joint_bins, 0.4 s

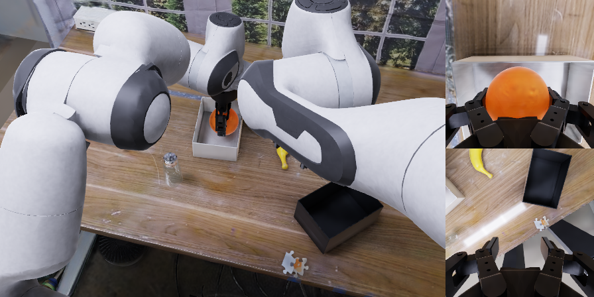R joints 34 -17 -10 -135 -3 118 15, 414 -68 300, -1 -1 -100, -55 -83 1, 57. L joints -6 40 -5 -98 5 136 25, 654 121 52, -2 1 -100, -99 -10 2, 70. Camera -115 -61 1003, 58 14 -80, 23 -97 0

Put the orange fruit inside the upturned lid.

128 128 128 128 128 128 128 171 128 128 128 128 127 129 127 245
